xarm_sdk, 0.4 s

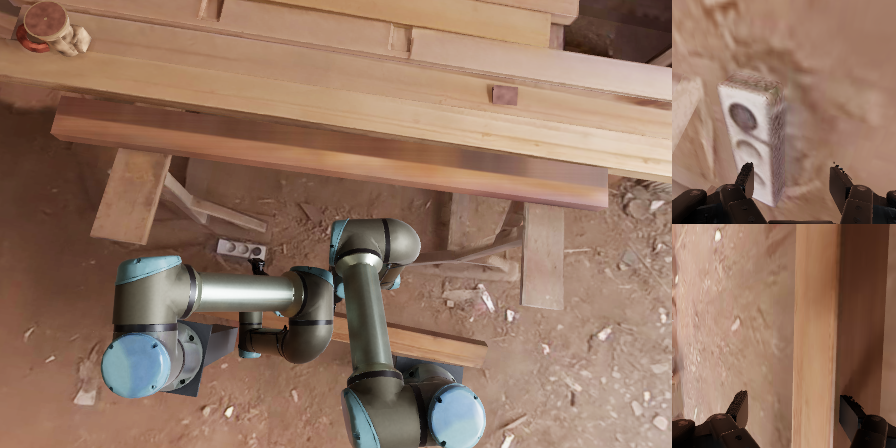R 128 -83 107, -76 2 -65, 65 -1 -76, 74. L 273 247 70, 39 52 -76, -89 1 -45, 64. Camera 144 22 1863, 20 -4 -98, 16 -98 8
right.set_servo_cartesian([128.1, -83.0, 106.8, -130.8, -0.2, 88.6])
right.set_gripper_position(720)
left.set_servo_cartesian([272.9, 246.6, 70.3, -149.4, 28.1, -74.8])
left.set_gripper_position(622)

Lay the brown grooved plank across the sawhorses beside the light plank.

right.set_servo_cartesian([122.1, -83.7, 107.7, -130.0, -0.1, 88.6])
right.set_gripper_position(710)
left.set_servo_cartesian([279.4, 229.7, 61.8, -160.6, 18.8, -80.9])
